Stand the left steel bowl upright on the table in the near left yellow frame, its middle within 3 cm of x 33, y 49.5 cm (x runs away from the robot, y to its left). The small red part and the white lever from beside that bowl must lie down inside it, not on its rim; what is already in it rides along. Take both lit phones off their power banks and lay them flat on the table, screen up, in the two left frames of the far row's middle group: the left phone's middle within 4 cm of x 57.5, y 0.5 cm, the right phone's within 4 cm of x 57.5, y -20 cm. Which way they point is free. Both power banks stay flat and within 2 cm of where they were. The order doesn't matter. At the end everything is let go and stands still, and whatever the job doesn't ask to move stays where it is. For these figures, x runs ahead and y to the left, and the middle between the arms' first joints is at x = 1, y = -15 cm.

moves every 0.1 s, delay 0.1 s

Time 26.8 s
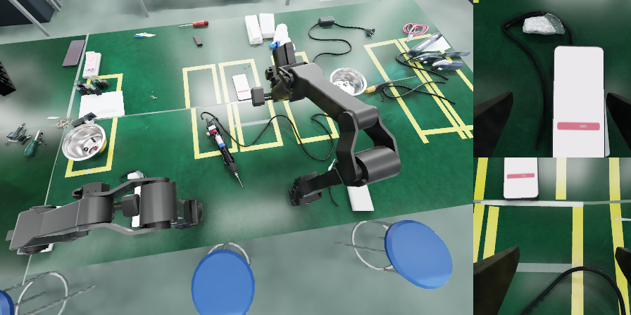C570 R529635361493587548599499516085 L405640261496590544599498514082

L513500489
L504500496
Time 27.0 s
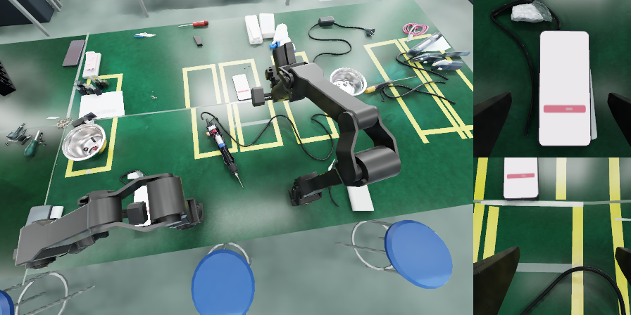C570 R529635361493587548599499516085 L408640258496590544599498514085

hold
hold
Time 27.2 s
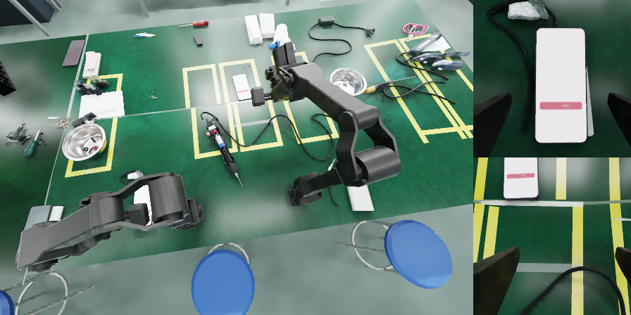C570 R529635361493587548599499516085 L408640258496590544599498514085

hold
L501512507
L502524513
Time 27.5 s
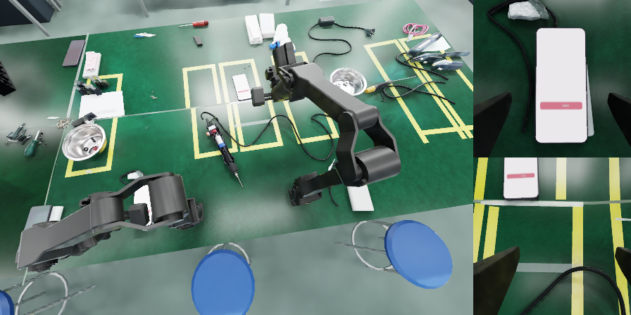C570 R529635361493587548599499516085 L408640259496590544599498514085

L503532514
L502533511
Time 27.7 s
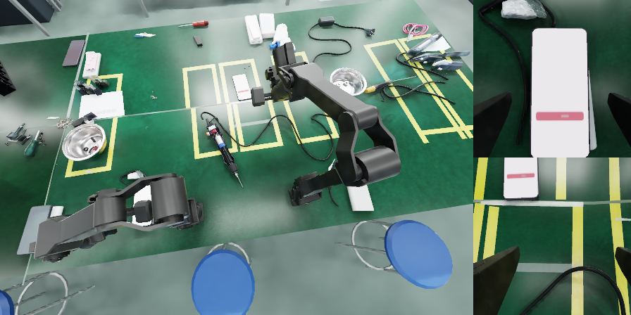C570 R529635361493587548599499516085 L409646262496590544599498514085

L501524506
L500515501
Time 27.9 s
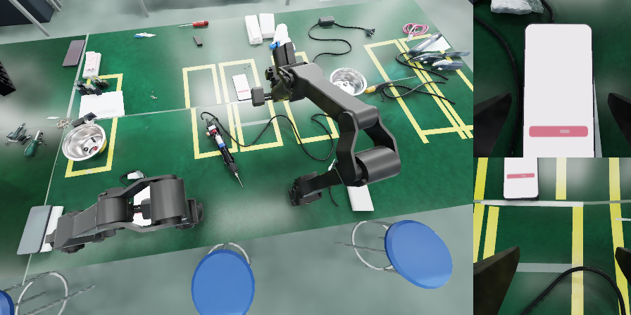C570 R529635361493587548599499516085 L409653264495590544599499514085

L499508499
L501507500
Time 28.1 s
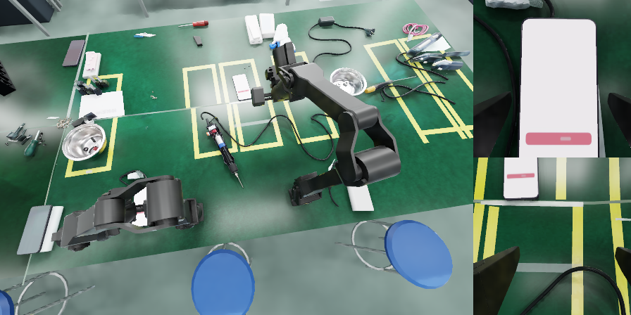C570 R529635361493587548599499516085 L409655264496590544599498514085

L500504500500500500460
L501502500500500500460
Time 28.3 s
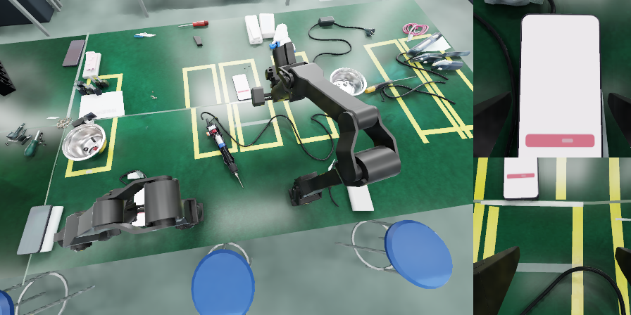C570 R529635361493587548599499516085 L409656264496590544599498514072

L501500501500500500460
L500500500500500500460
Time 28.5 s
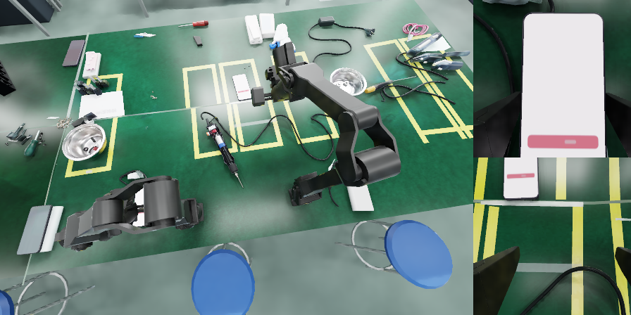C570 R529635361493587548599499516085 L409656264496590544599498514068

L500500500500500500460
L500500500500500500460
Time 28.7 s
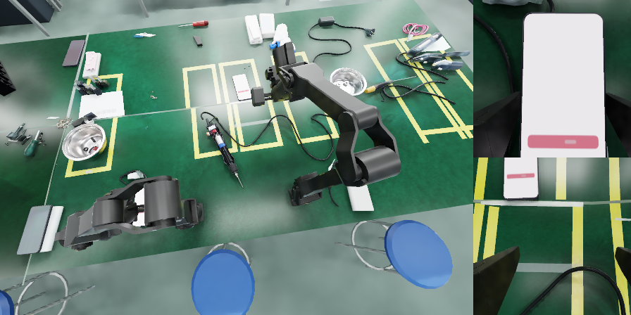C570 R529635361493587548599499516085 L409656264496590544599498514068

L500490500
L500480500
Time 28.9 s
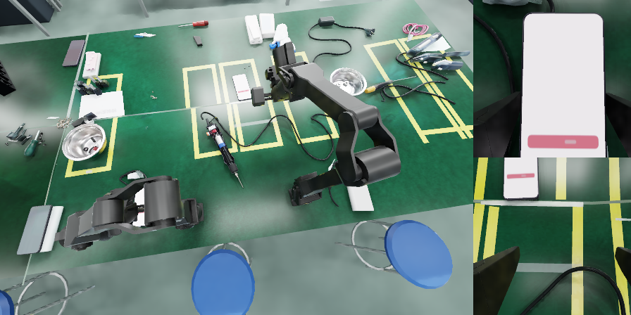C570 R529635361493587548599499516085 L409655264495590544599499514068

L499471500
L500470500
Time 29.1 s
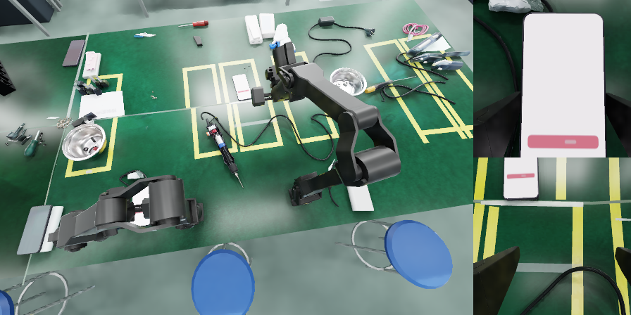C570 R529635361493587548599499516085 L409649264496590544599498514068

L500481500
L500494500
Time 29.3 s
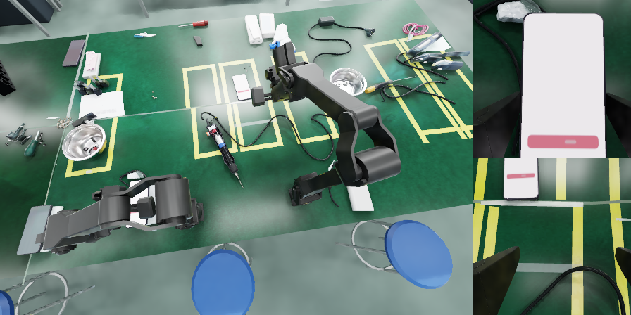C570 R529635361493587548599499516085 L409645264496590544599498514068

hold
hold
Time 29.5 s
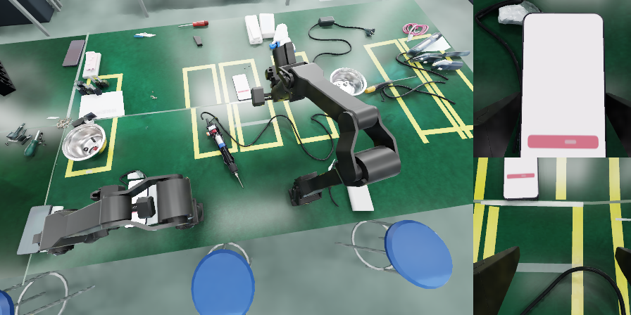C570 R529635361493587548599499516085 L409645264496590544599498514068

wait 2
L498498514
L497497528
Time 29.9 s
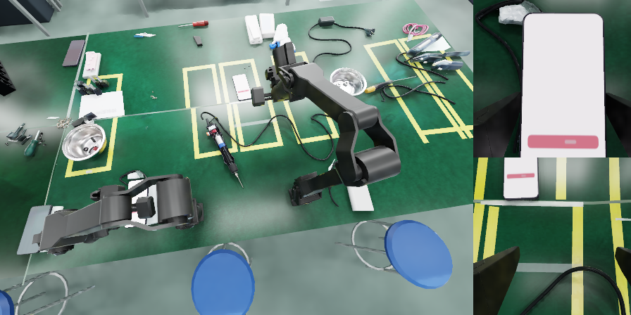C570 R529635361493587548599499516085 L409645265496590544599498514068

L495494547
L493493558
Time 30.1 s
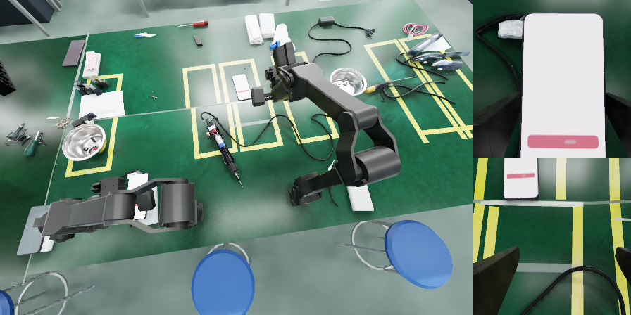C570 R529635361493587548599499516085 L408644274496590543599498514068

L494492565501501501490
L496492566
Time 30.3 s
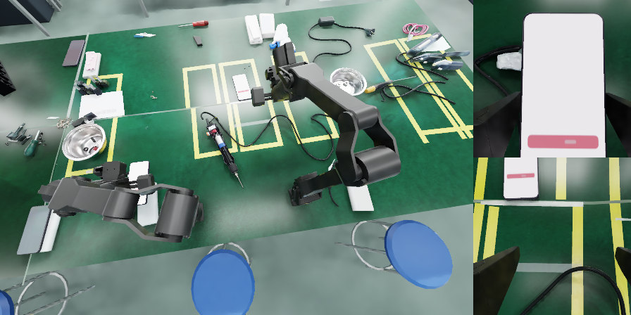C570 R529635361493587548599499516085 L407642287496590543599498514068

L500493568
L504494569501500500490
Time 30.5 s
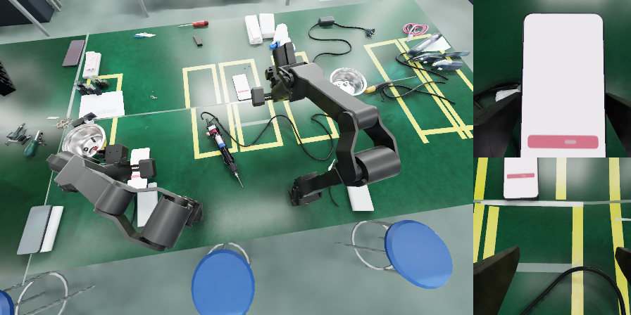C570 R529635361493587548599499516085 L407641301496590543599498513068

L509495567
L511495566
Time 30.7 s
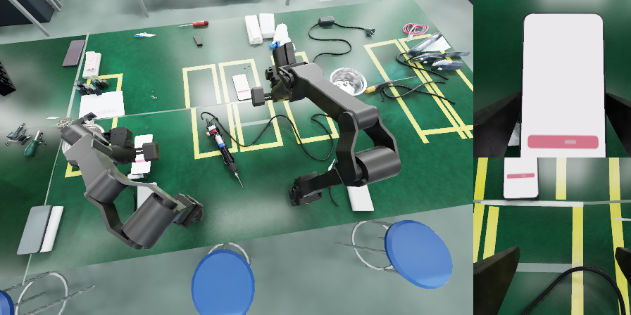C570 R529635361493587548599499516085 L408641314497590544599498512068

L516496566
L519496566501500500490
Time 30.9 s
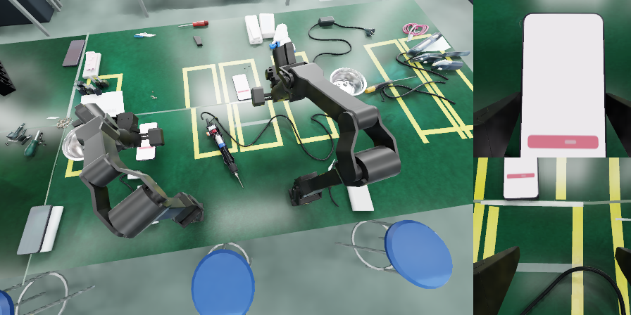C570 R529635361493587548599499516085 L411640327496590543599498512068

L523498564
L526499563502500500490
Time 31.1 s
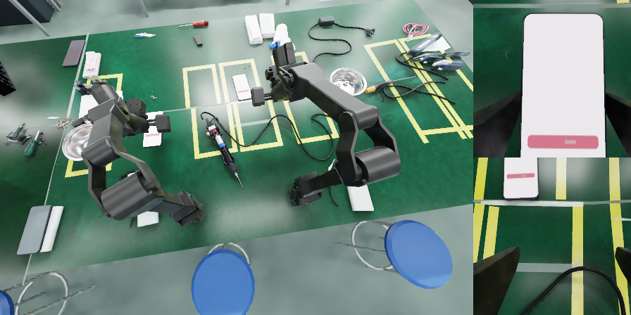C570 R529635361493587548599499516085 L415641340497590543599498512068

L529499561
L532499560
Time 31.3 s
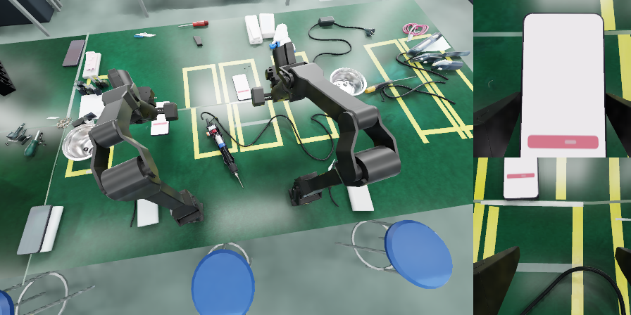C570 R529635361493587548599499516085 L421641353497590544599498512068

L533499560
L533499560501500499490
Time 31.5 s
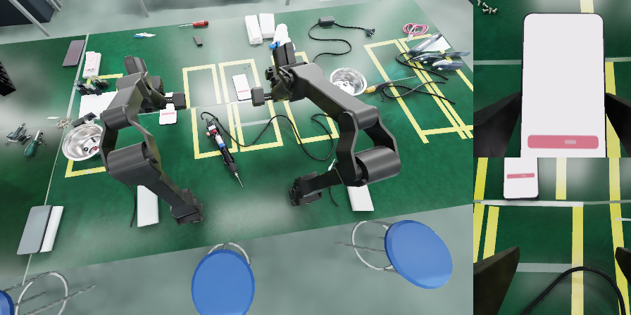C570 R529635361493587548599499516085 L428642365496590544599499512068

L533501559
L533503558
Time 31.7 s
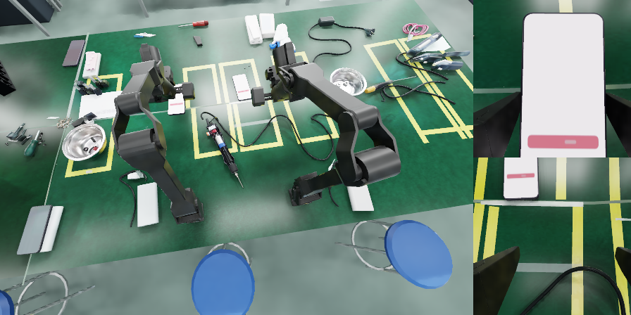C570 R529635361493587548599499516085 L434642377498590544599497512068

L534512550
L533519543
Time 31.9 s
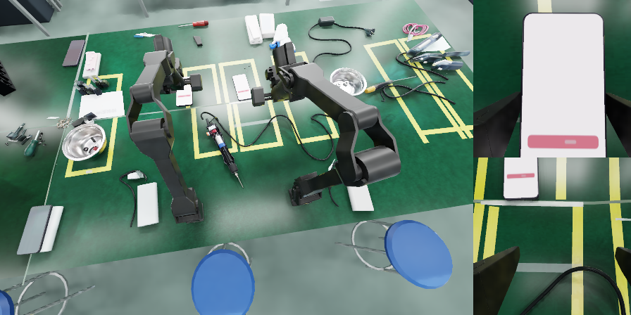C570 R529635361493587548599499516085 L440644385497590544599497511068

L531525535
L530527530
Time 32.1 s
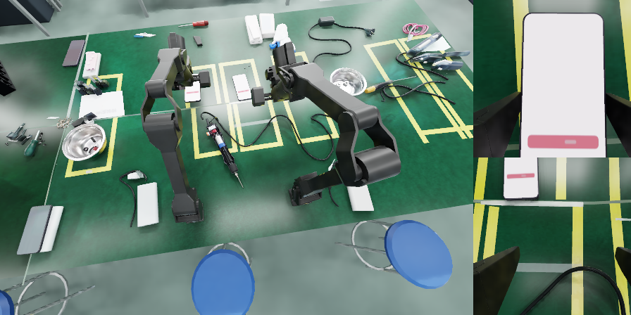C570 R529635361493587548599499516085 L448650395497590543599498511068

L519526518
L509524509501500499490
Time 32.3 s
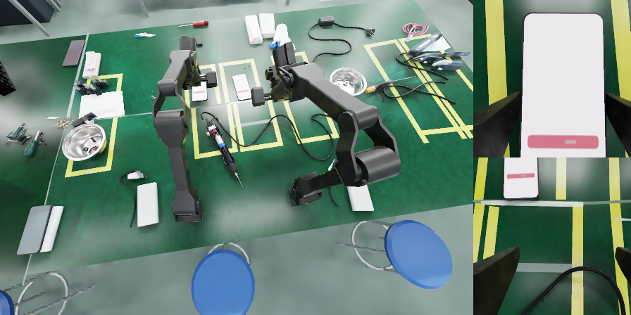C570 R529635361493587548599499516085 L453657399497590543599498511068

L501517503
L500511502
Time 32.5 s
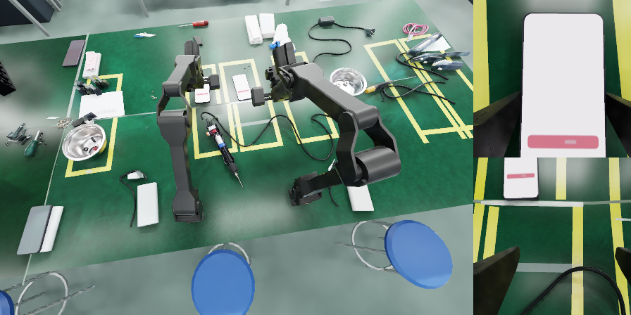C570 R529635361493587548599499516085 L452661399497590544599497512068

L500505501501500500519
L500502501501500500519
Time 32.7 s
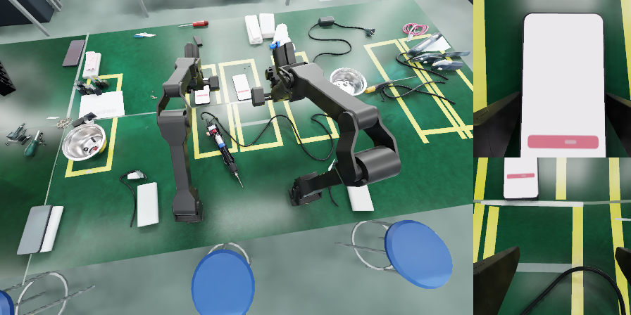C570 R529635361493587548599499516085 L452661399497590544599497512068

L500502501500500500519
hold
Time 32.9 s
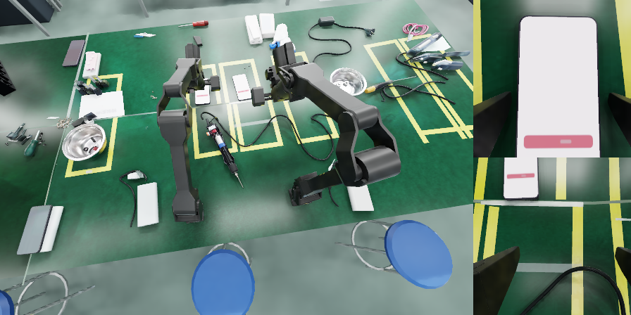C570 R529635361493587548599499516085 L453661400498589545599497511087

hold
L499502499
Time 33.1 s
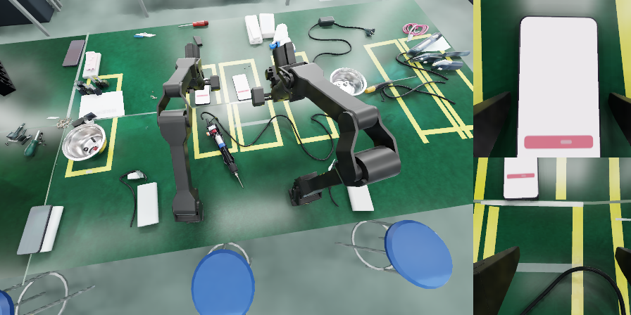C570 R529635361493587548599499516085 L453661400498589545599497511086

hold
hold
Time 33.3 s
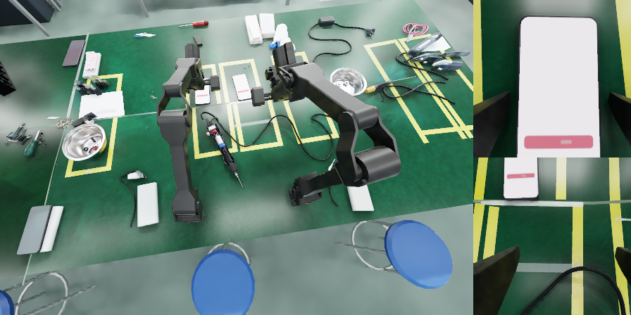C570 R529635361493587548599499516085 L453661400498589545599497511086

L500488496
L500475492
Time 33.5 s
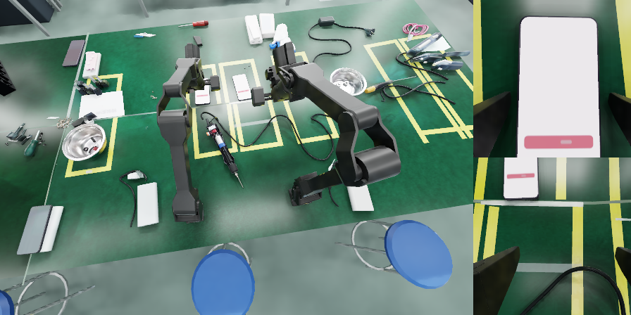C570 R529635361493587548599499516085 L453661399498590544599497512086

L500465476502500500500
L500459462503500500500
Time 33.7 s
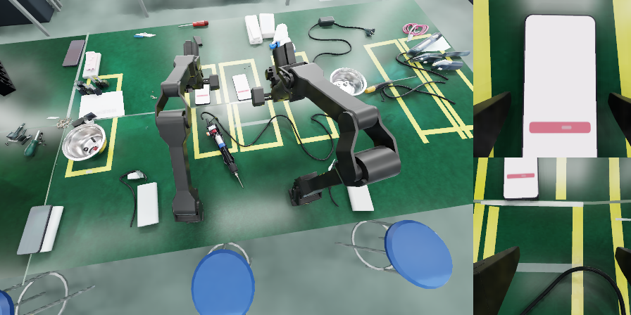C570 R529635361493587548599499516085 L453654395498590544599497512086

L499462454503500501500
L498464453
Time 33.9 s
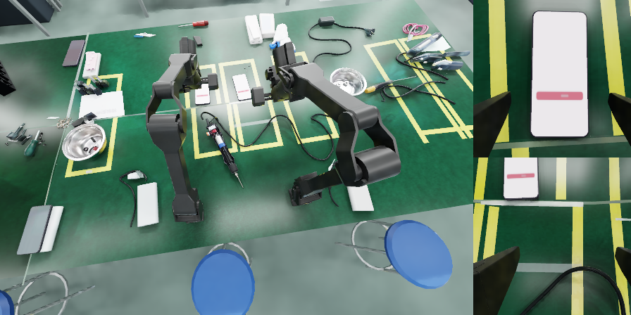C570 R529635361493587548599499516085 L453646386497589546599497512086

L499472462502500500500
L500479473502500500500
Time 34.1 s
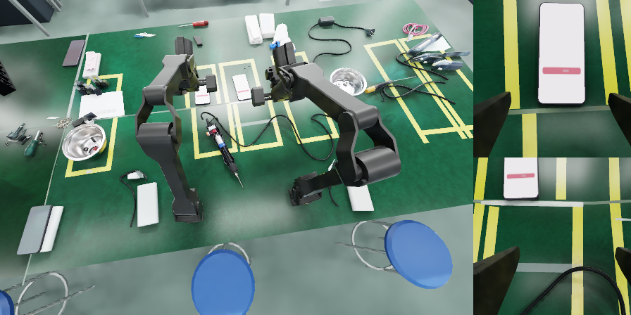C570 R529635361493587548599499516085 L452641380497588547599497512086

L500489487
L500496496
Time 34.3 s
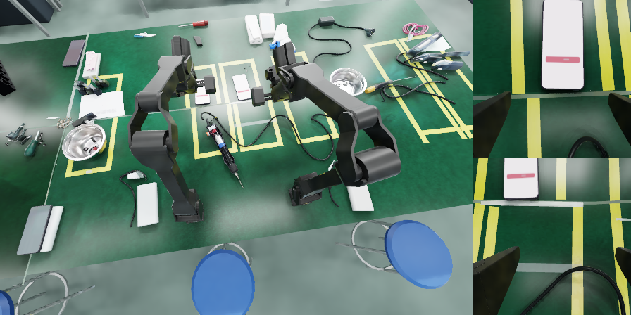C570 R529635361493587548599499516085 L452637375497588548599497512086

L500498500
hold
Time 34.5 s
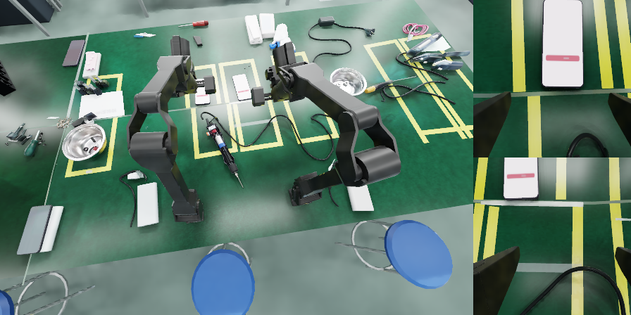C570 R529635361493587548599499516085 L452637375497588548599497512086

hold
hold
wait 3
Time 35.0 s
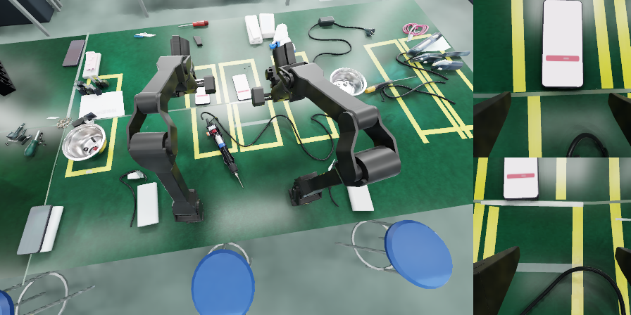C570 R529635361493587548599499516085 L452637375497588548599497512086

hold
hold
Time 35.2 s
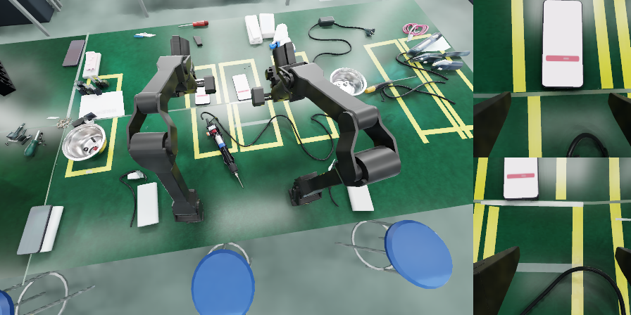C570 R529635361493587548599499516085 L452637375497588548599497512086

hold
hold
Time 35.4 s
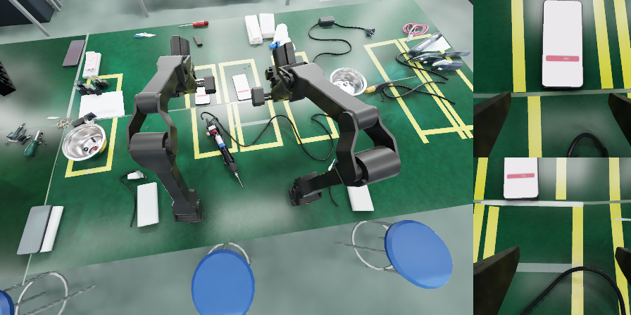C570 R529635361493587548599499516085 L452637375497588548599497512086

hold
hold
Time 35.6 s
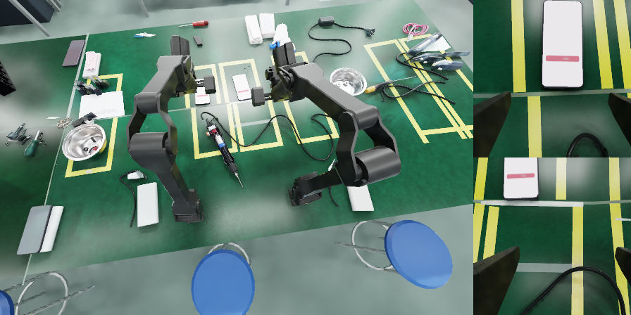C570 R529635361493587548599499516085 L452637375497587548599497512086

hold
hold
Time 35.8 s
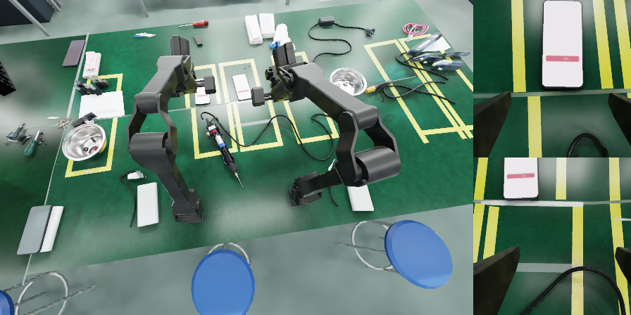C570 R529635361493587548599499516085 L452637375497587548599497512086

hold
hold
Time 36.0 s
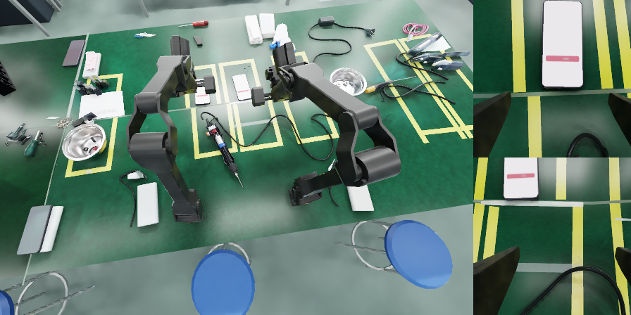C570 R529635361493587548599499516085 L452637375497587548599497512086

done
